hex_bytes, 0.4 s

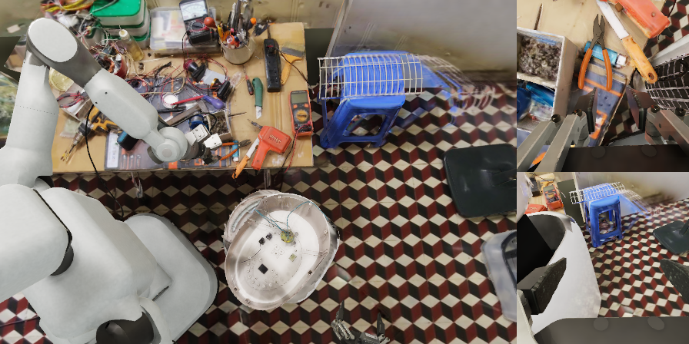R 275 1010 -134, 24 56 79, 95 4 -32, 100. L -150 1188 353, 30 94 18, 48 1 -87, 32. Camera 1290, 0 97 23, 100 0 0

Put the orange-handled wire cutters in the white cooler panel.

8008008008008008000007F87FA88C7FA7FE7FBAE3
